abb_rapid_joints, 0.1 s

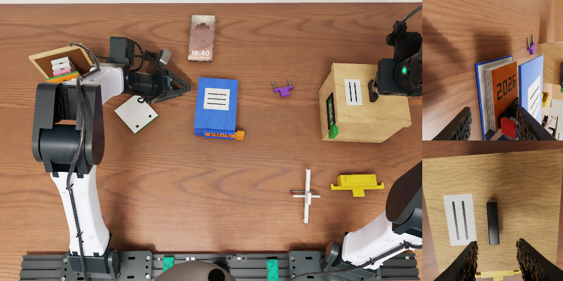R joints -18 102 93 -67 -6 -15, 374 -360 194, 26 0 -97, -6 -100 -2, 34. L joints -4 128 79 -20 56 -12, 442 95 55, 16 -83 -53, -12 -55 83, 36. Camera 3 20 883, 34 0 -94, 0 -100 0
T_ROB_R: MoveAbsJ [-18.2,101.6,93.2,-67.1,-6.0,-14.7], vmax, fine, tool0;
T_ROB_R: g_MoveTo 34.0;
T_ROB_L: MoveAbsJ [-4.2,127.6,79.2,-20.3,55.8,-11.7], vmax, fine, tool0;
T_ROB_L: g_MoveTo 36.4;

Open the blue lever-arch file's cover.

T_ROB_R: MoveAbsJ [-17.4,102.2,92.9,-66.5,-5.6,-14.9], vmax, fine, tool0;
T_ROB_R: g_MoveTo 33.5;
T_ROB_L: MoveAbsJ [-4.7,127.0,79.3,-19.8,56.0,-12.3], vmax, fine, tool0;
T_ROB_L: g_MoveTo 36.1;
